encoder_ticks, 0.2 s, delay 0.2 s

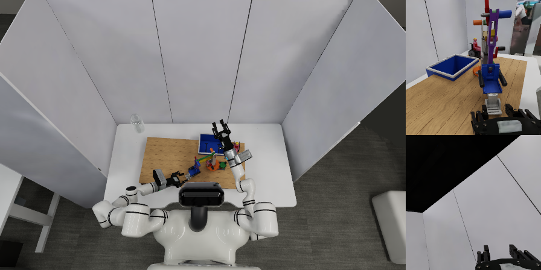R joints -6 129 -104 -103 -31 -20 60, 454 -88 510, 83 38 40, 52 -79 -32, 44. L joints -9 -90 138 66 -156 -36 -228, 310 100 129, 42 -79 -45, -88 -47 0, 41. Camera -162 13 1510, 48 -2 -87, -1 -100 2
1975,3520,864,872,1690,1820,2732,44,1942,1020,3616,2799,273,1636,-545,41

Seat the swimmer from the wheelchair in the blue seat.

1963,3521,840,880,2002,1898,2385,44,1942,1020,3616,2799,273,1636,-545,41
